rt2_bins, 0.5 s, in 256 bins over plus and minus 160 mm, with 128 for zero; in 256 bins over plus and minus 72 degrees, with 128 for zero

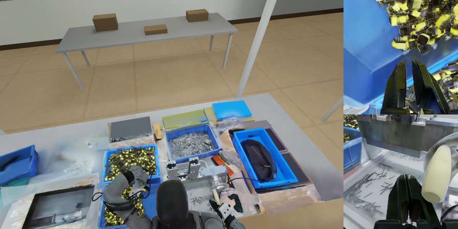R 118 -193 121, 82 53 -21, 55 -84 0, 0. L 243 188 108, 11 21 -97, 47 85 23, 10. Camera -120 5 1100, 67 -3 -74, -8 -100 -3

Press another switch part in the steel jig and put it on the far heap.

0 128 128 128 128 128 128 255 128 124 98 126 129 128 165
